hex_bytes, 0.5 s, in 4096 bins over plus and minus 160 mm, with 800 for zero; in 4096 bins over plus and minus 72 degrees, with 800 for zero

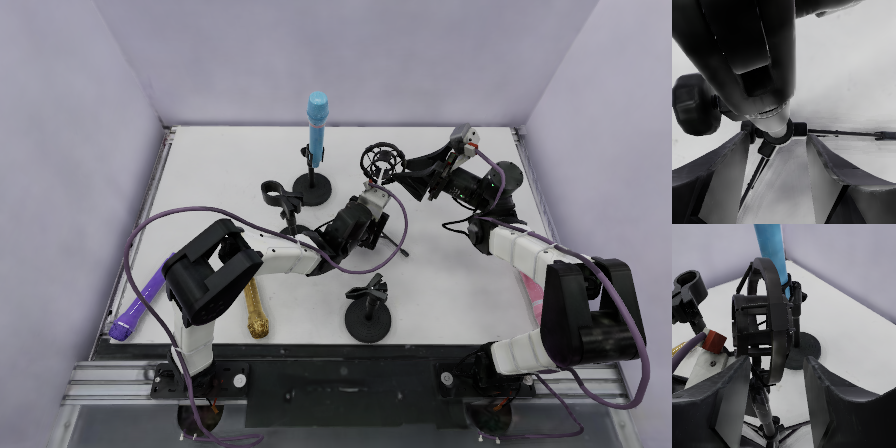R 139 590 490, -85 -11 51, 50 10 86, 42. L 82 779 469, 49 46 74, 83 1 -56, 45. Camera 858, 0 86 52, 100 0 0

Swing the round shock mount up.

7FA7F88017FE8027FD89E79B7E45168237C98112C3
